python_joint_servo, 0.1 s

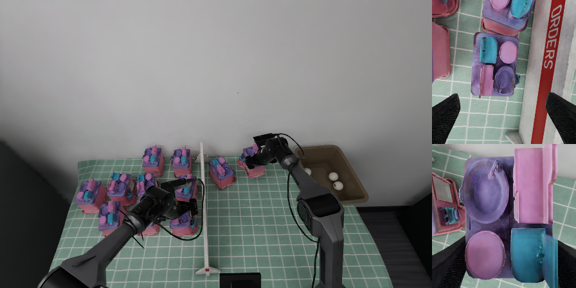R joints 14 124 -107 3 56 -4, 507 -172 125, 34 12 -93, 27 -96 -2, 76. L joints -29 83 -59 -1 54 -37, 273 146 161, 24 -10 -97, 14 -98 13, 99. Camera -66 22 919, 66 -2 -75, -3 -100 -1
right.servo_j([0.243, 2.161, -1.874, 0.052, 0.978, -0.066])
right.gripper.move(0.076)
left.servo_j([-0.503, 1.443, -1.035, -0.014, 0.948, -0.645])
left.gripper.move(0.099)

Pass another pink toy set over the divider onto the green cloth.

right.servo_j([0.270, 2.243, -1.878, 0.008, 0.921, 0.003])
right.gripper.move(0.060)
left.servo_j([-0.539, 1.479, -1.019, 0.099, 0.917, -0.631])
left.gripper.move(0.100)
